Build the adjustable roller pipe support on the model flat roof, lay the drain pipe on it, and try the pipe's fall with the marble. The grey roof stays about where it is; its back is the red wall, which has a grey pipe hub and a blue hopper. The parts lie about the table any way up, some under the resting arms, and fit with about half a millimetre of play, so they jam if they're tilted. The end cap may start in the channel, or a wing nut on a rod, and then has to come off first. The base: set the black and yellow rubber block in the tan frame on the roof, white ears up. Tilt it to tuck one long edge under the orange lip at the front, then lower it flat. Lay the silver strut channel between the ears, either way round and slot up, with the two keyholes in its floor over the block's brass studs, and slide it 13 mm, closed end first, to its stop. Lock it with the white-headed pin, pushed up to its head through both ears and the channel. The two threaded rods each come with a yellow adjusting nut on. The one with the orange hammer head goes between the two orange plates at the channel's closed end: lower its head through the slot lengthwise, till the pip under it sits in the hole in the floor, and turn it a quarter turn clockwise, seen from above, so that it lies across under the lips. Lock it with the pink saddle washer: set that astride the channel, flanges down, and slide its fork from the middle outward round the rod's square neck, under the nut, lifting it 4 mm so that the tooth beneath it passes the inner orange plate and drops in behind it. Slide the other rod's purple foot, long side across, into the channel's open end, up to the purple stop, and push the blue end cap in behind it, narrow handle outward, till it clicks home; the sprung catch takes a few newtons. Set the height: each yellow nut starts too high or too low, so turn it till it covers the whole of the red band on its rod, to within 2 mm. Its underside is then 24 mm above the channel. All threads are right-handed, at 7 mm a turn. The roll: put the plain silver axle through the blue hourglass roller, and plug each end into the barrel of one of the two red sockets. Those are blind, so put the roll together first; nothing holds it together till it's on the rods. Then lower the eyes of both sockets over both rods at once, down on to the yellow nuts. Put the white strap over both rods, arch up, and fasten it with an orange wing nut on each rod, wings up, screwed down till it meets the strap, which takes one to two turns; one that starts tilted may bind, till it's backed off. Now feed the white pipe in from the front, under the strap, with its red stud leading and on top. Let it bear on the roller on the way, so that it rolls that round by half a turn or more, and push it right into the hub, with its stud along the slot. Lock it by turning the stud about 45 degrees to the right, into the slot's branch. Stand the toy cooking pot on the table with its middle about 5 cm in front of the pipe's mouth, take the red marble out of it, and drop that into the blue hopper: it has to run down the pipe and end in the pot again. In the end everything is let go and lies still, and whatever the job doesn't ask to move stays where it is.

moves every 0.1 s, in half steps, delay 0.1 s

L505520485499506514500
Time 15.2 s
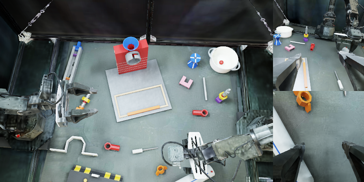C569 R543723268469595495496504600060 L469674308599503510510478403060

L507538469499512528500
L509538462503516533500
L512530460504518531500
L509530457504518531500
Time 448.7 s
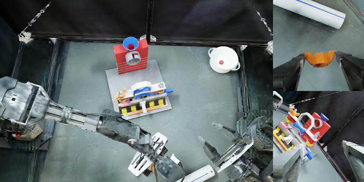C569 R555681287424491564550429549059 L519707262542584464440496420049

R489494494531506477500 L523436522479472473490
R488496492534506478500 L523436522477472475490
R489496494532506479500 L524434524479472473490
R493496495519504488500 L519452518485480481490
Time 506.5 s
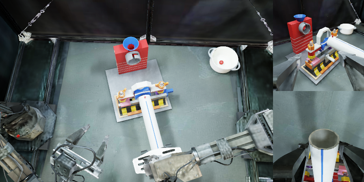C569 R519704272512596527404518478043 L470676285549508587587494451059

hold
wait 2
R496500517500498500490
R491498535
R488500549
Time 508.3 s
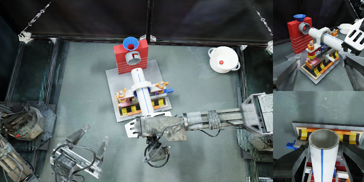C569 R512703300512596526405518476043 L470676285549508587587494451059

R488510522
R488510519501498499490
R489510521
R489510515
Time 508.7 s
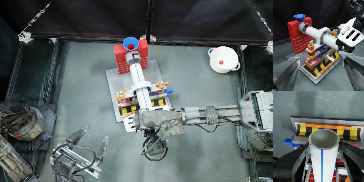C569 R511703304512596527405518476043 L470676285549508587587494451059

R488510514
R487508512501500501490
R491510514
R495508510
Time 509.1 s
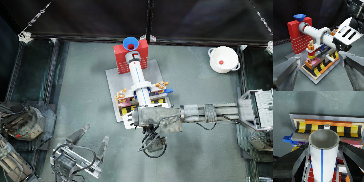C569 R510703306511596527405518476043 L470676285549508587587494451059

R503506503
R503506500
R503506500
R500504500
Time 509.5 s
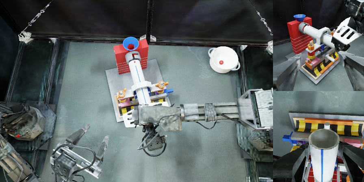C569 R510703307511596527405518476043 L470676285549508587587494451059

R501506499
R501504499
R501504499
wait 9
R497502503
R494502505
R495500510
R494502511
R495500513
R494502511
R495500510
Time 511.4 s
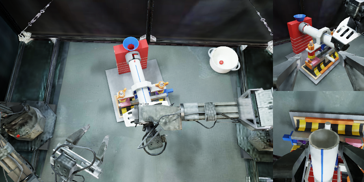C569 R510703308511596527405518476043 L470676285549508587587494451059

R497502508
R494502508
R495502510
R495502507
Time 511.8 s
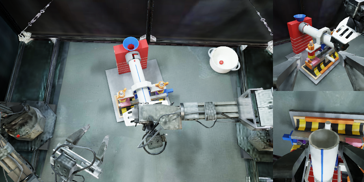C569 R510703309511596527405518476043 L470676285549508587587494451059

R497502503
hold
hold
hold
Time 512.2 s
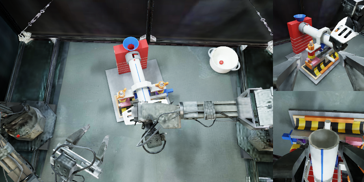C569 R510703309511596527405518476043 L470676285549508587587494451059

hold
R498502504
R499500511501500499490
R499500511
R498500515
R496500520
R496500522
